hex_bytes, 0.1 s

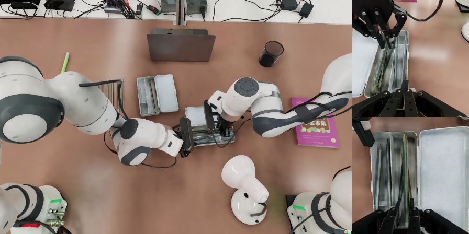R 200 935 347, -7 100 -1, -11 0 99, 19. L 85 926 272, 66 75 7, 11 1 -99, 0. Camera 965, 1 92 39, 100 -1 0

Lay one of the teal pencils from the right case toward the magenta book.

8147F98027F481F800FEE800800800800800800FF0
